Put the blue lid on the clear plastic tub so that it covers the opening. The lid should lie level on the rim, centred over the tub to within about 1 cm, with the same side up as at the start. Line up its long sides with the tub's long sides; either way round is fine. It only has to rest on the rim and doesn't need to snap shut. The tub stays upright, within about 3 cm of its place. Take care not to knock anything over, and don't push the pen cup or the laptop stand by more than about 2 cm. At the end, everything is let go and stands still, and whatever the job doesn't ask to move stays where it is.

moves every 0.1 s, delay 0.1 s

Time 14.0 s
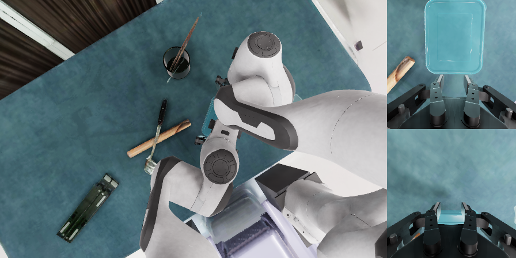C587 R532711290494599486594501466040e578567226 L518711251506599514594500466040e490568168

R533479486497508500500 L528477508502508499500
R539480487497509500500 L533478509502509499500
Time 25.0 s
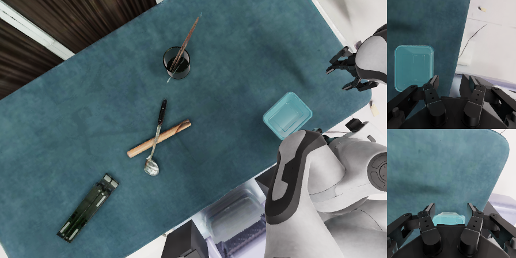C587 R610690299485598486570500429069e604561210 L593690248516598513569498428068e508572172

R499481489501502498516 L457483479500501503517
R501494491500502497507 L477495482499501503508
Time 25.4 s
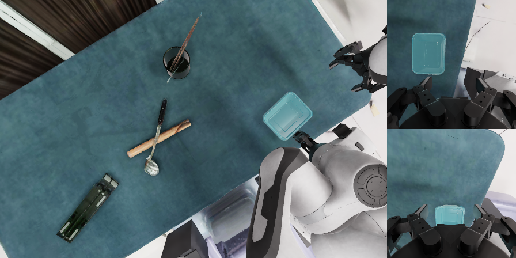C587 R608684298484598488570502429085e606561204 L583685246514598514569501428085e505567163

R505502493500502497500 L496501491
R504501495500502497500 L495500494
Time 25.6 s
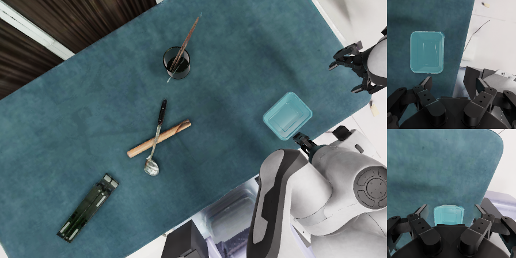C587 R609685297485598487570501428085e606561204 L583686244514598513569500428085e505567162

R502499498 L496499497
L497498498
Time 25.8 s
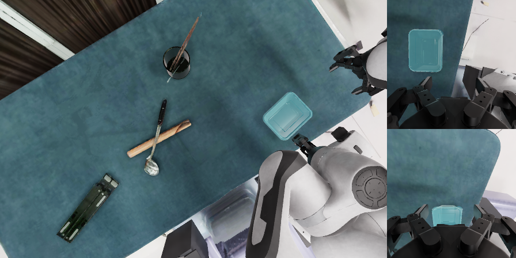C587 R609685296487598486569499428085e606561203 L583686244513598512569500427085e504566162

L498498499
hold
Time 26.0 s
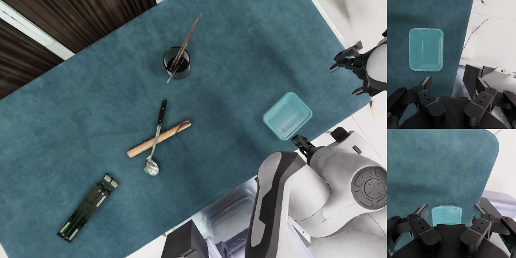C587 R609685295487598487569499427085e606561203 L582686243513598512569500427085e504566161

hold
R501501501
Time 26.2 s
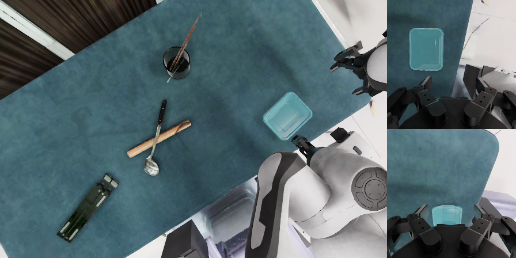C587 R609685295487598487568499427085e606561202 L582685243513598512569500427085e504566161

R501502501
R501501502
R500501502
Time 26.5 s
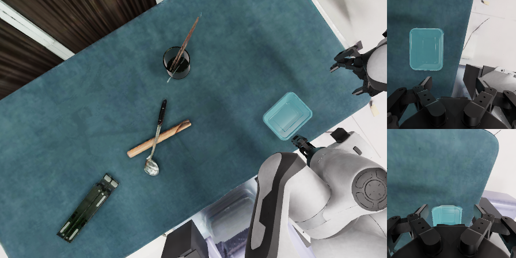C587 R609685295487598487568499427085e606561202 L582685243513598512569500427085e504566161

hold
hold
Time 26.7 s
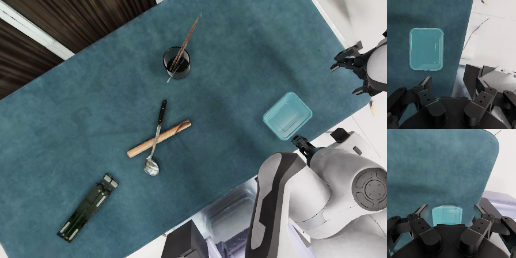C587 R609685296487598487568499427085e606561202 L582685243513598512569500427085e504566161

hold
hold
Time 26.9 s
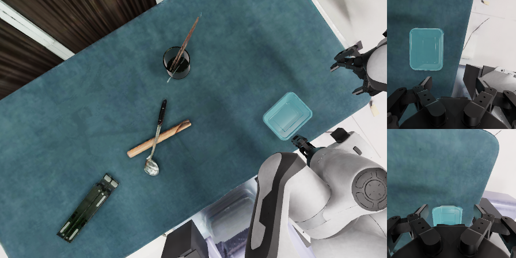C587 R609685296487598487568499427085e606561202 L582685243513598512569500427085e504566161

hold
hold
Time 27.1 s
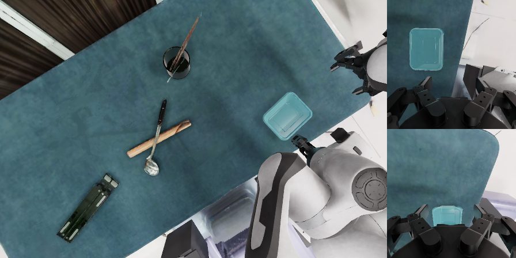C587 R609685296487598487568499427085e606561202 L582685243513598512569500427085e504566161

hold
hold
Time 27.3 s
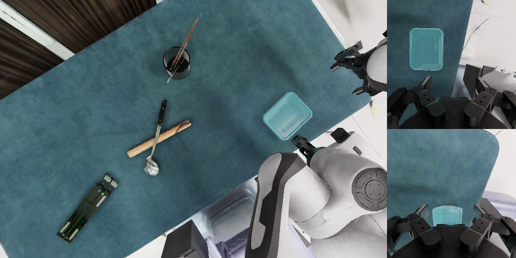C587 R609685296487598487568499427085e606561202 L582685243513598512569500427085e504566161

hold
hold
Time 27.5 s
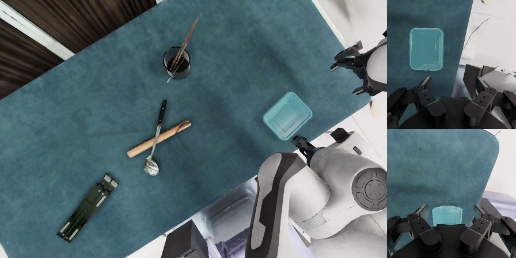C587 R609685296487598487568499427085e606561202 L582685243513598512569500427085e504566161

hold
hold
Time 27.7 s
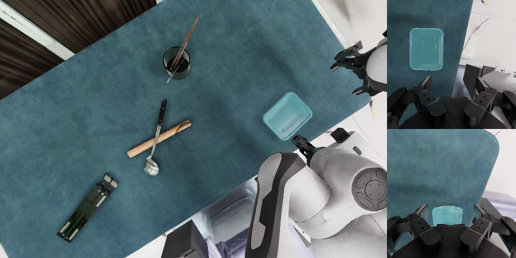C587 R609685296487598487568499427085e606561202 L582685243513598512569500427085e504566161

done
